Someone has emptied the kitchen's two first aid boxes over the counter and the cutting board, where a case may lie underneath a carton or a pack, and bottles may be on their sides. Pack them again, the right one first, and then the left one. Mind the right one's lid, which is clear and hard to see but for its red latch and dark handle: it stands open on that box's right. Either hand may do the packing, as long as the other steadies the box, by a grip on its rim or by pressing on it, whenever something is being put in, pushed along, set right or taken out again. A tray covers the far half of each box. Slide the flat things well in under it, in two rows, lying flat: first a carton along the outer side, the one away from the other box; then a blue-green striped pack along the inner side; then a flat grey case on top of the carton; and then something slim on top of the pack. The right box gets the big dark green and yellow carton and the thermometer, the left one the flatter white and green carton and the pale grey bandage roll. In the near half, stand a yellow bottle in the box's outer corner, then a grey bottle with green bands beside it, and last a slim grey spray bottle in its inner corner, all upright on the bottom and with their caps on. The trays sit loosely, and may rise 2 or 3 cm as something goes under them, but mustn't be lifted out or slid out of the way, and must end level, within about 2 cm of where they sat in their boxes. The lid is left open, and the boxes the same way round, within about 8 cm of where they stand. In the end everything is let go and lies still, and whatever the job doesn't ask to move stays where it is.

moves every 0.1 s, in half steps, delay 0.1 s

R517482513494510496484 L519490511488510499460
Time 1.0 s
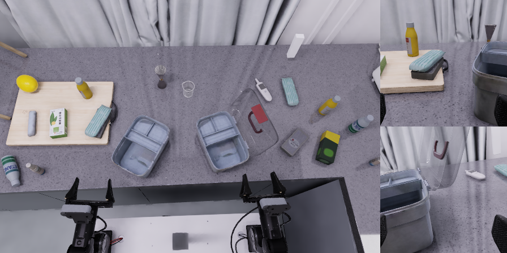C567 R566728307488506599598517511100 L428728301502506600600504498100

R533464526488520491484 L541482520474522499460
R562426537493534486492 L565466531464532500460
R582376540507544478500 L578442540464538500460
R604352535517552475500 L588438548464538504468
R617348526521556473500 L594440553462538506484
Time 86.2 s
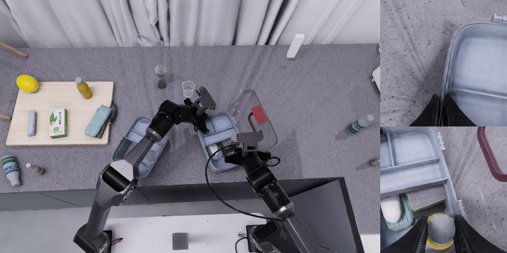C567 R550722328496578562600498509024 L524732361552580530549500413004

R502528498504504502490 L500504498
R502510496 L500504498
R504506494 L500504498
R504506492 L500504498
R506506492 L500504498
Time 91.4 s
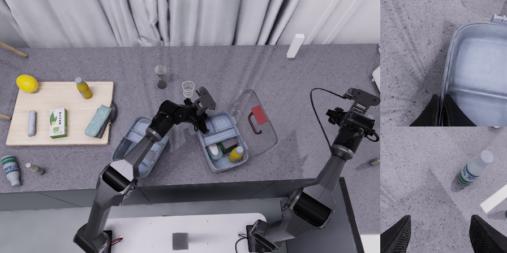C567 R643709350541582540581487443055 L524732361552580530549500413004

R628510534526522503500 L500504498
R616498534528518499500 L500504498
R587480528528514495500 L500504498
R563466525526510493500 L500504498
R529446519524504491500 L500504498
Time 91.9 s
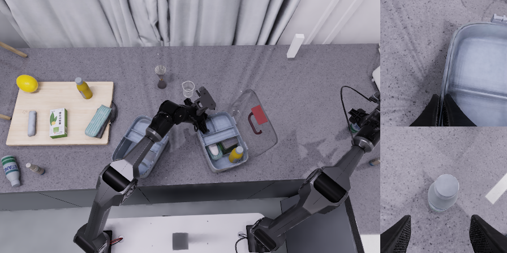C567 R669724355542583538572495431055 L524732361552580530549500413004

R507432514522502491500 L500504498
R496424510520500491500 L500504498
R494422510519500489500 L500504498
R494424510518500491500 L500504498
R492426508518500491500 L500504498
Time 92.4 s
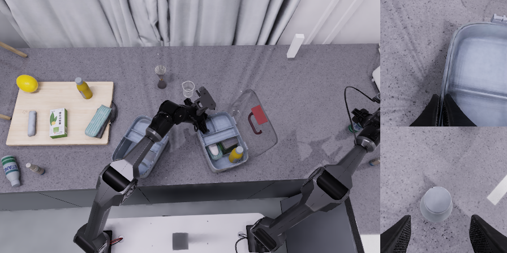C567 R672725356543582539571496430055 L524732361552580530549500413004

R492434506516500491500 L500504498
R494448504512500493500 L500504498
R496470502506500496500 L500504498
R498490500 L500504498
L500504498
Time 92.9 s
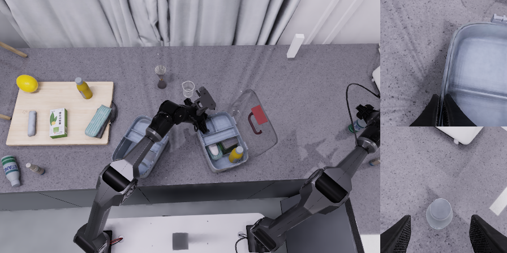C567 R672716357546577545571499429055 L524732361552580530549500413004

L500504498
L500504498
L500504498
R510524508 L500504498
R521544519 L500504498
R529558525 L500504498
R533566530 L500504498
R525548523 L500504498
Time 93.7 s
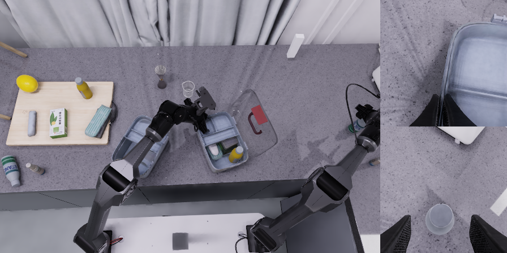C567 R674721360546577544571499429055 L524732361552580530549500413004

R515526515 L500504498
R508508508 L500504498
R506502506 L500504498
R504502504 L500504498
R504504504 L500504498
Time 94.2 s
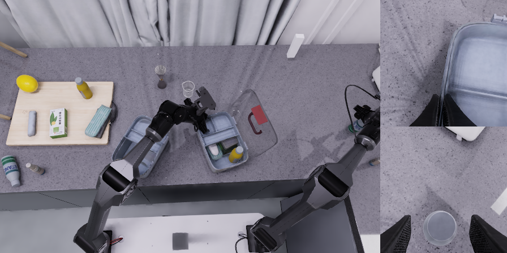C567 R676725361545578544571499429055 L524732361552580530549500413004

R504504504 L500504498
R502506502 L500504498
R500506502 L500504498
L500504498
L500504498
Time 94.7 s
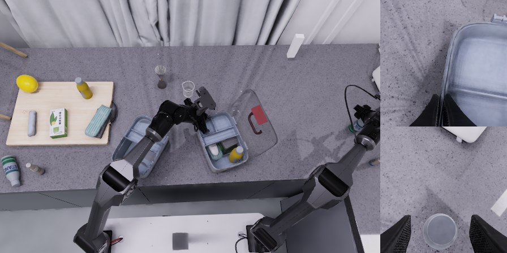C567 R676726362546577544571499429055 L524732361552580530549500413004

L500504498
R498502500500500500460 L500504498
R498500500500500500460 L500504498
R498502500500500500460 L500504498
R498502500500500500476 L500504498
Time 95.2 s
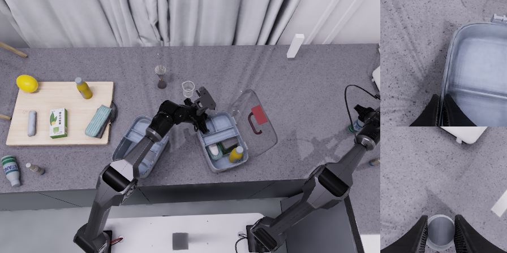C567 R676726362546577545571499429024 L524732361552580530549500413004

R498502500500500500477 L500504498
R498502498500500500477 L500504498
R492478498 L500504498
R488454495502500502490 L500504498
R456418492507504510490 L500504498
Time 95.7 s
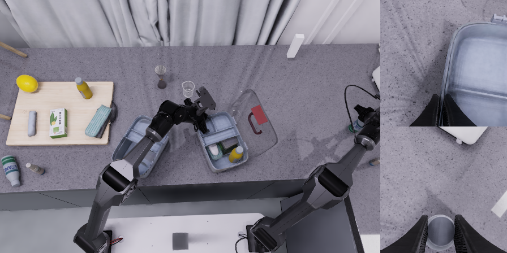C567 R676725362546577545570499429024 L524732361552580530549500413004

R430386491515508513490 L500504498
R397366487525512519490 L500504498
R377354486531514520490 L500504498
R367360483537514524490 L500504498
R361376481537516526490 L500504498
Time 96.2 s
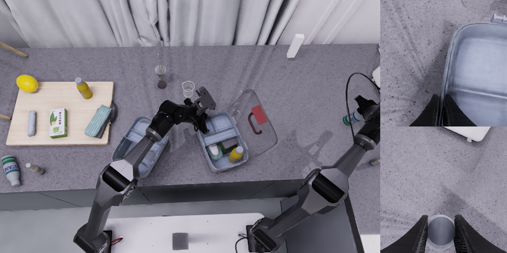C567 R658702360540576552563518425024 L524732361552580530549500413004

R359396479536514532490 L500504498
R357406481538514534490 L500504498
R355414479540512536490 L500504498
R353420479540512538490 L500504498
R351432477536508540490 L500504498
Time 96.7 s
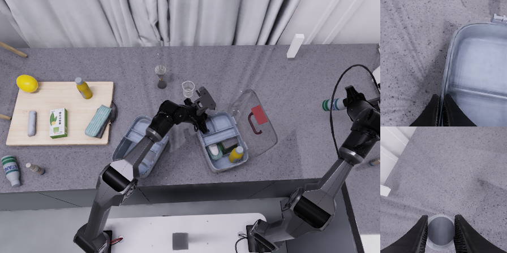C567 R631683355532568566549547427024 L524732361552580530549500413004

R351440477534504542490 L500504498
R347456474528498543490 L500504498
R345468474524494543490 L500504498
R345488472514486537490 L500504498
R345502470507478530490 L500504498
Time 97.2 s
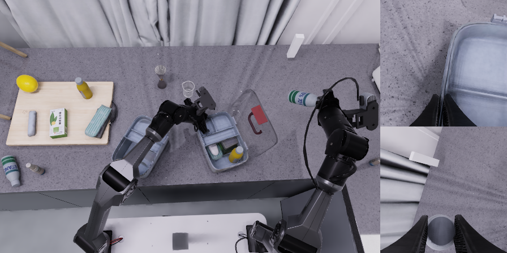C567 R598669346516558580531574440024 L524732361552580530549500413004

R351528469496464508490 L500504498
R355548467489452489490 L500504498
R373572470484440461490 L500504498
R387584474483432443490 L500504498
R405590479486428427490 L500504498
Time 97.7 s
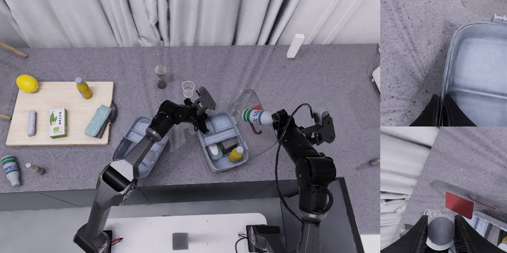C567 R565675334491560579550572451024 L524732361552580530549500413004

R417590486490426421490 L500504498
R428588488492426418490 L500504498
R434584491496426416490 L500504498
R442576495498432422490 L500504498
R450572498500438426490 L500504498
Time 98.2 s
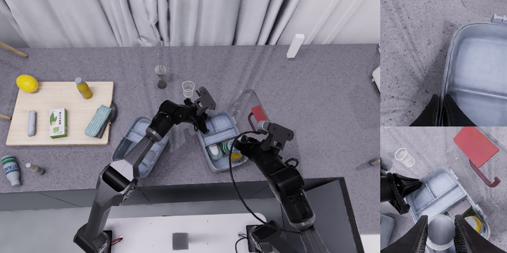C567 R548691324483571568593534489024 L524732361552580530549500413004

R464558504501452438490 L500504498
R474548507501464448490 L500504498
R487532515500480464490 L500504498
R495522520499490476490 L500504498
R501520522499498482490 L500504498
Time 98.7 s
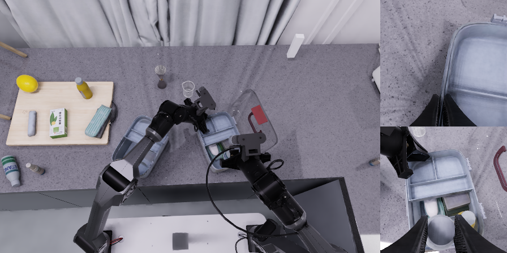C567 R541698321483574565598507518024 L524732361552580530549500413004

R501518522499500484490 L500504498
R501518522499500484490 L500504498
R499514522499500484490 L500504498
R499514520499500486490 L500504498
R497512516498500490490 L500504498
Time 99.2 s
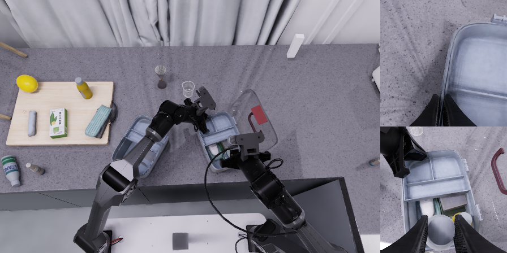C567 R541699322486575565598503519024 L524732361552580530549500413004

R500504508 L500504498
L500504498
L500504498
L500504498
L500504498
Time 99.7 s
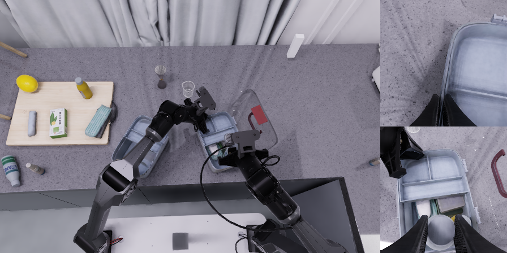C567 R541701323488576564598499519024 L524732361552580530549500413004

L500504498
L500504498
L500504498
R498526502496502500490 L500504498
R498552506 L500504498
R496576506494502500490 L500504498
R498588506 L500504498
R500590504 L500504498
